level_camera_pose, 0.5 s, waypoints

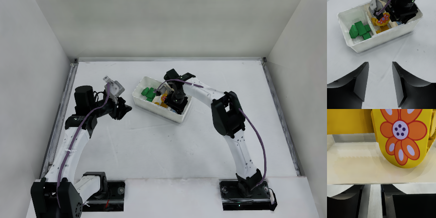R 80 946 558, -17 98 8, 44 1 90, 15. L -155 751 476, 70 36 62, 67 -2 -74, 41. Camera 969, 0 86 52, 100 0 0
R520736389483598508544501590015 L461688369570536562567498426041

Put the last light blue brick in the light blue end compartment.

R518732391477597510541501591000 L461688369570536562567498426040
